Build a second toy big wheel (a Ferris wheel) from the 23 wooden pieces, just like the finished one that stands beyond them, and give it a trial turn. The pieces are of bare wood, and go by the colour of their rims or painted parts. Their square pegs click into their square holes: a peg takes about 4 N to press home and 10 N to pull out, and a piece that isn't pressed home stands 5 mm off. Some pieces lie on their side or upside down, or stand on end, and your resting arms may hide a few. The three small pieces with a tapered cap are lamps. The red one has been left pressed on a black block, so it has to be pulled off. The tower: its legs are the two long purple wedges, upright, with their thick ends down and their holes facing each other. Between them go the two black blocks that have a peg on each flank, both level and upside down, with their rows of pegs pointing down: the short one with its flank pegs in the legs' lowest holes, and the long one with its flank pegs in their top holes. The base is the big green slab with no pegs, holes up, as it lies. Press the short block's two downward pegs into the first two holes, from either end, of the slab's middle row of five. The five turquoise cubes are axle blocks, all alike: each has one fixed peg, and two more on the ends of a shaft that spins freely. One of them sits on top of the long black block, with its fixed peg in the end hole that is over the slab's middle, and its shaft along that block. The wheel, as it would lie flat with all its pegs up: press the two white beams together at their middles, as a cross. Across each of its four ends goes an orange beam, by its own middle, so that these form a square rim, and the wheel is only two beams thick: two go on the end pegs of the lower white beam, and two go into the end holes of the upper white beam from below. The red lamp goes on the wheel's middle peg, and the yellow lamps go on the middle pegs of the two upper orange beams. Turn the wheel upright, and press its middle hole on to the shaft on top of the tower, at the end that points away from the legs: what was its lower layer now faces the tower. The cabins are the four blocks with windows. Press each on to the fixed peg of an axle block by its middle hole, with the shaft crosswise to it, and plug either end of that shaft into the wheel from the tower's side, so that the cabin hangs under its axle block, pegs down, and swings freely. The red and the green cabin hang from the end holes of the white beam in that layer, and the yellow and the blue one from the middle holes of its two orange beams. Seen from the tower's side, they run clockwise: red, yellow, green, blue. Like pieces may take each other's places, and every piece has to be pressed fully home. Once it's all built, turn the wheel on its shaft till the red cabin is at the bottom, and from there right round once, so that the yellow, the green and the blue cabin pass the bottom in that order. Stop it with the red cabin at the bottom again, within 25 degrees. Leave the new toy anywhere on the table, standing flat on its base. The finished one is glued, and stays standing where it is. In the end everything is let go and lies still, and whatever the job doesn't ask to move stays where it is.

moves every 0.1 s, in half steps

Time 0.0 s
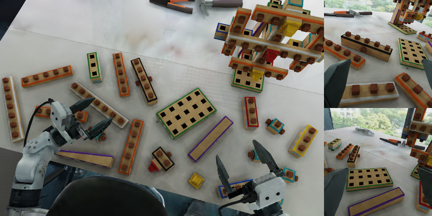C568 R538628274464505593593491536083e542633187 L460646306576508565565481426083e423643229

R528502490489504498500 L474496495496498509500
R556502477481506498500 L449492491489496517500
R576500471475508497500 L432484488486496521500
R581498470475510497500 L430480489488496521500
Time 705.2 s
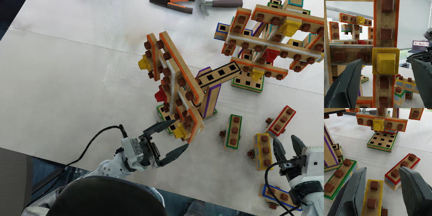C568 R570639284493530595600501507040e546643213 L510623282584464541543499410055e431648240

L514498507
L507500505
hold
L502500502502500500460
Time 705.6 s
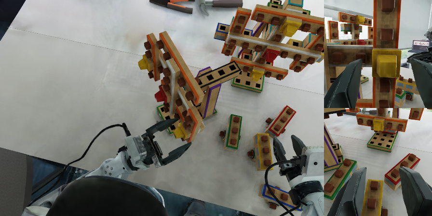C568 R570639284493530595600501507040e546643213 L511623283584465541543499410048e432648241

L500498502502500500460
L500498500502500500460
L500498500502500500470
L500496500502500500470
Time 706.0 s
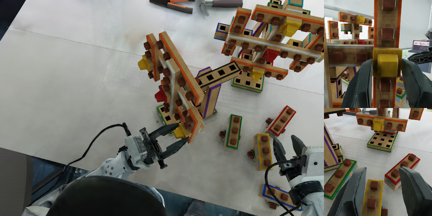C568 R570639284493530595600501507040e546643214 L511623283584465541543499410030e433648241

L500498500502500500470
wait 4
R474468512502510502516
R447436522506522501516
R426456529498528502509
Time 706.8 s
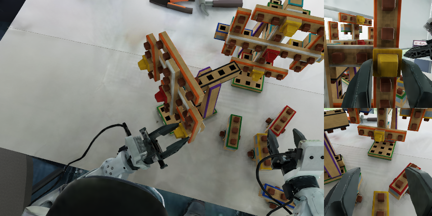C568 R565631287500527596600501499055e545644218 L511623283584465541543500410030e433648241

R424502525486532503500
R446524516484522503500
R459544509480516504500
R467562509478512503500
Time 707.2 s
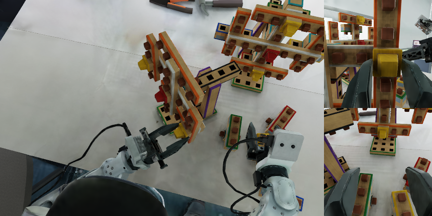C568 R557635290513536593599502485055e540646225 L511623283584465541543500410030e433648241

R462566513477510505500
R474544510484508502500
R477540509484506503500
R479538507486506503500e493502497
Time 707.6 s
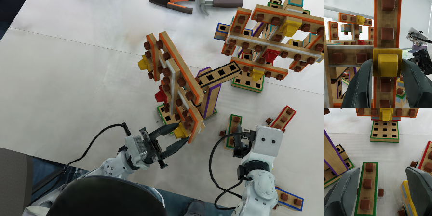C568 R553644291519544588598500478055e536648225 L511623283584465541543500410030e433648241

R477538507486504503500e495502497
R471530508489498505500
R479526507491500504500
R479522507493498504500
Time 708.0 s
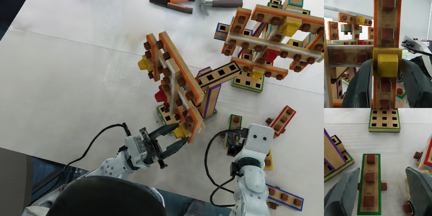C568 R551649291521550584597500476055e535648225 L511623283584465541543500410030e433648241

R481520506495498503500
R481518506495500503500
R483518506
R485514505496500501500
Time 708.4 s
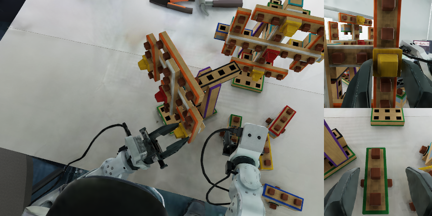C568 R550652292521553582597500475055e533648225 L511623283584464541543500410030e433648241

R489508505
R489502505
R491500504
R491500504
R491500504
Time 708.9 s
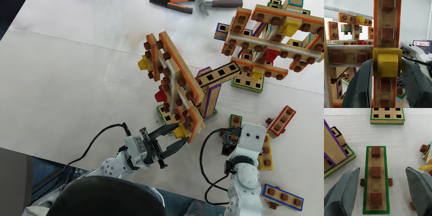C568 R549653292522553582597499475055e533648225 L511623283584464541543500410030e433648241

R491500504
R493500504
R495502503
hold
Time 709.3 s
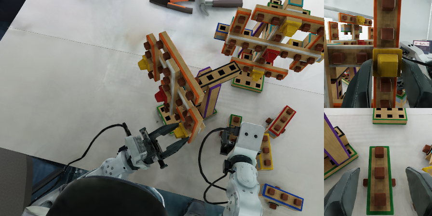C568 R548653292521554582597500476055e532648225 L511623283584464541543500410030e433648241

hold
hold
hold
R499506506489500505500
R499516513477500507500
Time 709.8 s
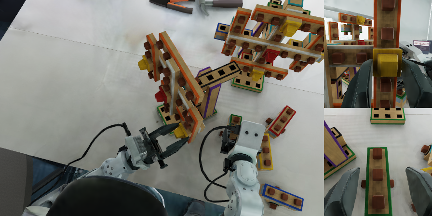C568 R550653293523555580596498474055e534647227 L511623283584464541543500410030e433648241

R491524514466496512500
R480528511461494517500
R482532512465496518500
R487532513472496514500
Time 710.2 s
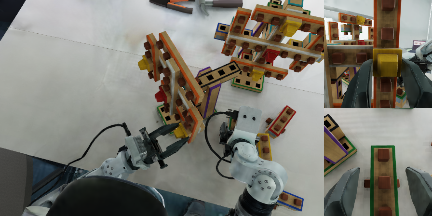C568 R548657296518572567597499475055e543642234 L511623283584464541543500410030e433648241

R496528511479498509500e523480513
R502520510489498505500e529482500
R500514510
R497510513
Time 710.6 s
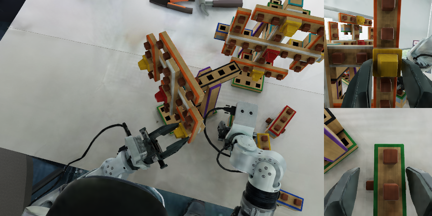C568 R547661298515577562597500477055e546639235 L511623283584464541543500410030e433648241

R505510511
R508510510e525486490
R508508508e528484490
R503504505
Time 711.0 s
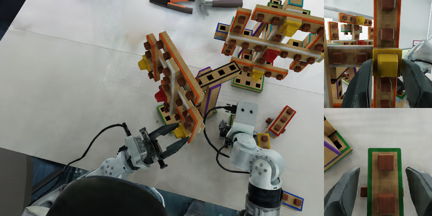C568 R549663299517577562597498476055e549638234 L511623283584464541543500410030e433648241

R493500506
R500496502502502502460
R504496501502502502460
R504494501502502502460
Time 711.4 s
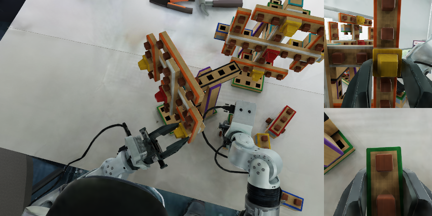C568 R548664300516577562597499476033e549637234 L511623283584464541543500410030e433648241

R502494502502500502468
R502494502500500502468
R502496502500500500468
hold
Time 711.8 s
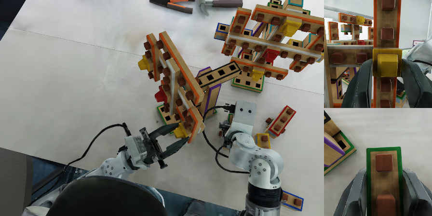C568 R548663300515577562597500476033e549637234 L511623283584464541543500410031e433648241

hold
hold
hold
hold
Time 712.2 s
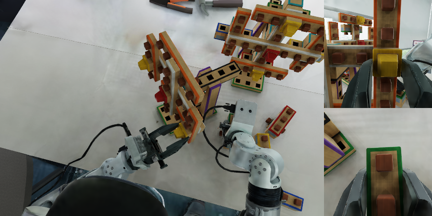C568 R548663300515577562597500476033e549637234 L511623283584464541543500410031e433648241

hold
R504472501504504499490
R507444503508506500490
R513432512519512502490
R520438516529520500490e509496494
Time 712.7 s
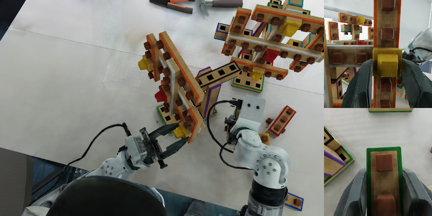C568 R551654301520572566595500470033e550636236 L511623283584464541543500410031e433648241

R529442518534526499490e506500489
R531440520536528498490
R533440521536528498490
R535440521534530499490
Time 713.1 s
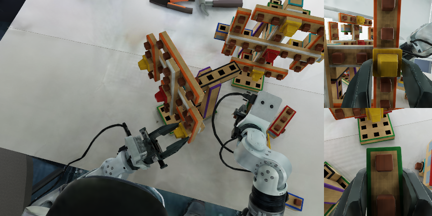C568 R557644305533557575589506455033e550637235 L511623283584464541543500410031e433648241

R537442520534530497490
R537440518536530496490
R536440517538528496490
R532442515540526497490
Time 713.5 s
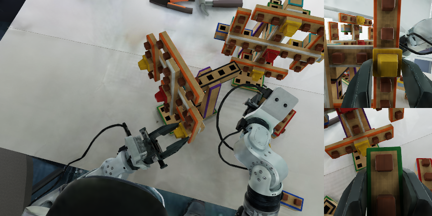C568 R563635309548541578580515443033e548638236 L511623283584464541543500410031e433648241

R523448509542520497490
R515456503544514494490
R505468493546506494490
R497472488547500492490
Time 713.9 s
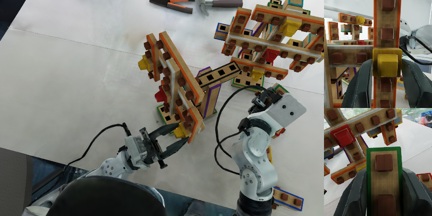C568 R566630309555520581576528442033e545642231 L511623283584464541543500410031e433648241

R486480483547492492490
R479482478547488490490
R474486475547484490490
R472486474549482489490
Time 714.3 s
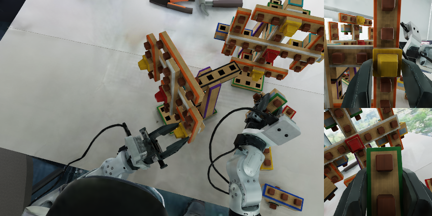C568 R564630305550500586580538453033e540646221 L511623283584464541543500410031e433648241

R471492472547480490490
R471494470545480490490
R469492472543480490490
R468492474543478490490
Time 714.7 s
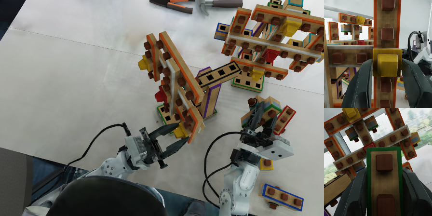C568 R560629300538472588587544477032e534648214 L511623283584464541543500410031e433648241

R464490477539476491490
R465490479538474494490
R462486486534470495490
R461482490532466495490
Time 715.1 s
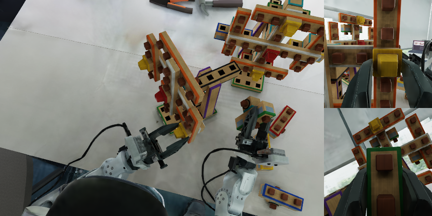C568 R555627298525453585590543497032e532649215 L511623283584464541543500410031e433648241

R458476495528462496490
R458474497526462496490
R457470501524462499490
R458470503522460499490
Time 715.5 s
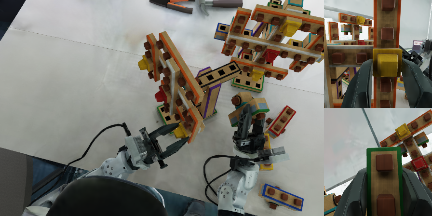C568 R548621298502437578588538528032e535648219 L511623283584464541543500410031e433648241

R458472503520460498490
R458474505520458498490
R458474505520458498490
R458474505520458498490
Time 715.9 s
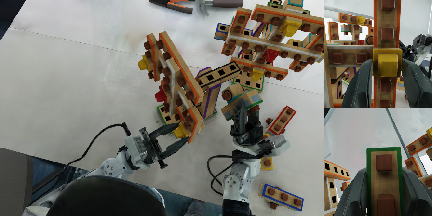C568 R542615299485428568581531550032e537647224 L511623283584464541543500410031e433648241

R463486498512472499490
R468498493506484501490
R473502490502492502490
R473498490504492499490
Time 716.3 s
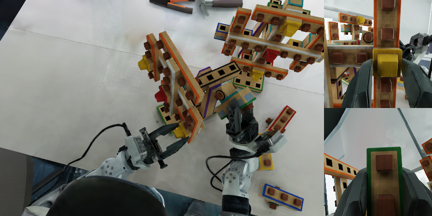C568 R538613299477425562574528561032e538647226 L511623283584464541543500410031e433648241

R473496490504494499490
R473498490504494499490
R473498490504494499490
R480500492
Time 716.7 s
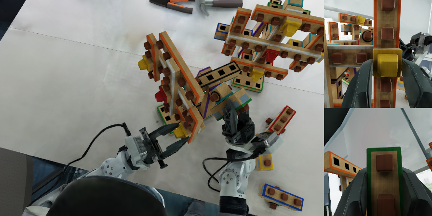C568 R535613298476424560573527563032e537647225 L511623283584464541543500410031e433648241

R485500495
R489500496
R489500496
R489500496
R489500496
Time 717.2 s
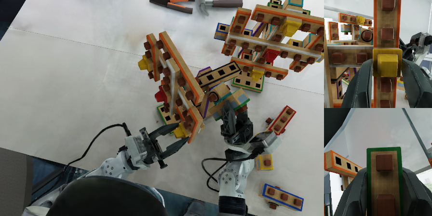C568 R534613298475424560572526564032e536647225 L511623283584464541543500410031e433648241

R493502495
R495500497
hold
hold
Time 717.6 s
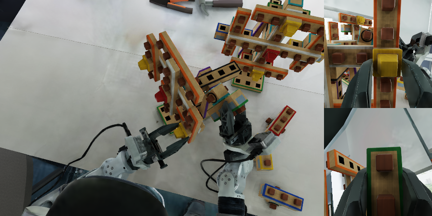C568 R533613297475423559572526564032e536647225 L511623283584464541543500410031e433648241

hold
hold
R500512490498498500490
R497522478
R496524472498496500490
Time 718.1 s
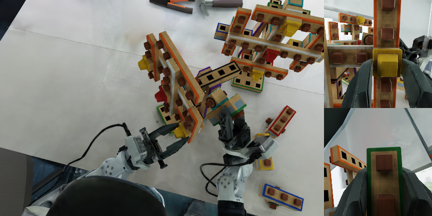C568 R533616295474424560572527564032e536648223 L511623283584464541543500410031e433648241

R496518474498496500490
R499512478
R499506486
R500506490500496500490
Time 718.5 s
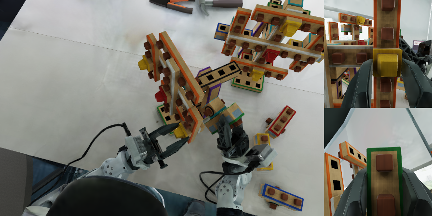C568 R532618292473425561571527565032e535648219 L511623283584464541543500410031e433648241

R500508490
R501512487
R501512487498496502490
R501512487
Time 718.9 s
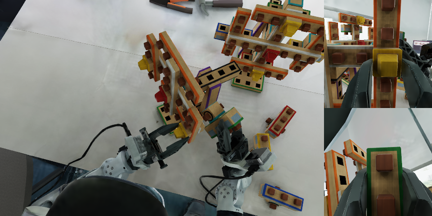C568 R532620289472425560570527566032e535648218 L511623283584464541543500410031e433648241

R502508491
R501504496
hold
hold
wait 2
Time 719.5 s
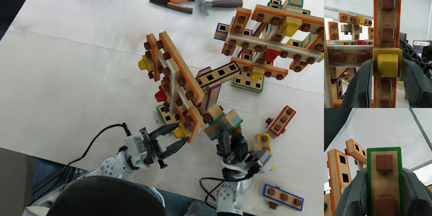C568 R532620289472425560569527567032e535648217 L511623283584464541543500410031e433648241

R500502498
R497502497
R493502495
R490500494
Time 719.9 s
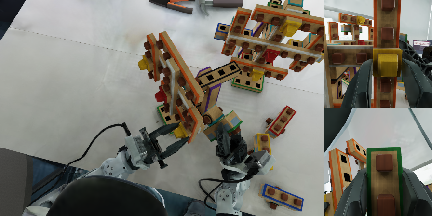C568 R532621288472425560569528567032e535648216 L511623283584464541543500410031e433648241

R489500496
R491500496
R492502500
R495504503
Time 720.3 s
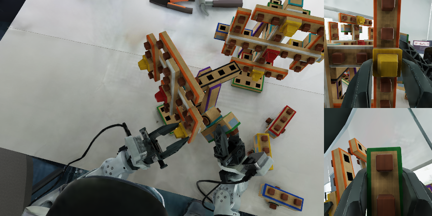C568 R531621287473425560569529567032e534649216 L511623283584464541543500410031e433648241

R493506506
R493508506
R493508506
R495508505
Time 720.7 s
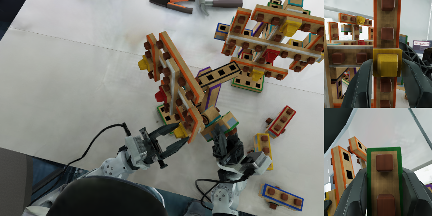C568 R530621288473424559569528567032e533649216 L511623283584464541543500410031e433648241

R493506506
R491506504
R487502497501508487490
R486496491505518478490
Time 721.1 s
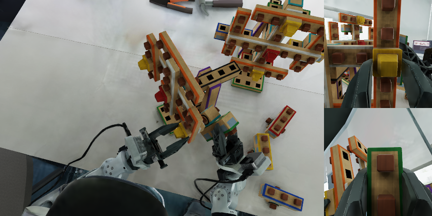C568 R530621288474424560572525564032e532649216 L511623283584464541544500410031e433648241

R484492485510526471490
R484492483512528471490
R484490483514528470490
R484490483513526468490
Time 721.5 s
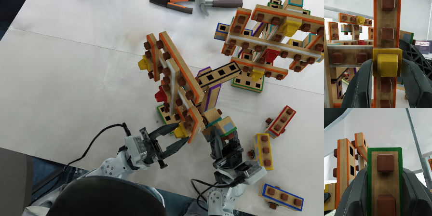C568 R528620286472425560585510552032e530649215 L511623283584464541543500410031e433648241

R487492487509518477490
R492496492506508489490
R495498495
R495498497
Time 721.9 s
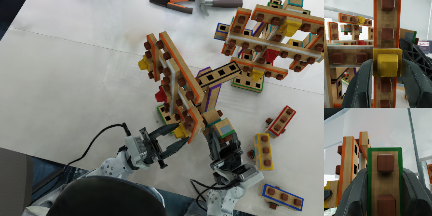C568 R528619285471425560588503547032e529650215 L511623283584464541543500410031e433648241

R495498497
R495498497
R495498497
R497498497
hold
